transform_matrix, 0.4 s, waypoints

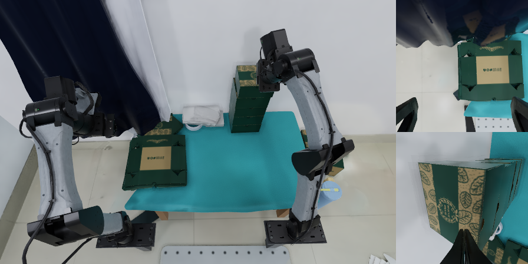R 449 -194 347, 62 1 -78, -78 -2 -62, 2. L 276 356 318, 45 -2 -89, 0 -100 2, 98. Camera -131 30 903, 55 1 -84, -2 -100 -2
right matrix: 0.018 -0.785 0.620 0.449 -1.000 -0.016 0.009 -0.194 0.003 -0.620 -0.785 0.347; gripper: 0.002
left matrix: 0.892 0.000 0.451 0.276 0.009 -1.000 -0.017 0.356 0.451 0.019 -0.892 0.318; gripper: 0.098

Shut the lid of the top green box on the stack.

right matrix: -0.004 -0.761 0.649 0.397 -1.000 0.001 -0.004 -0.194 0.002 -0.649 -0.761 0.381; gripper: 0.042
left matrix: 0.892 -0.001 0.451 0.276 0.007 -1.000 -0.017 0.356 0.451 0.019 -0.892 0.318
